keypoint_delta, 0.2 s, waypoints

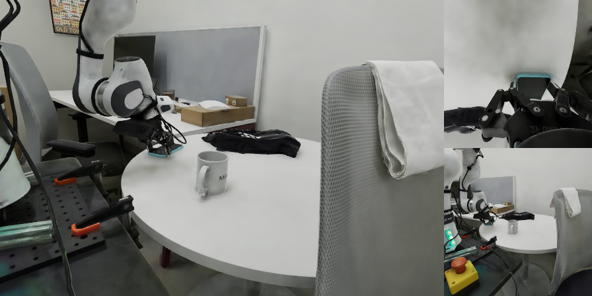R -206 314 854, 15 92 37, -93 0 38, 72. Camera 322, 2 32 95, 100 -6 0

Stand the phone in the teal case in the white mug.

R501499498461500513535500482
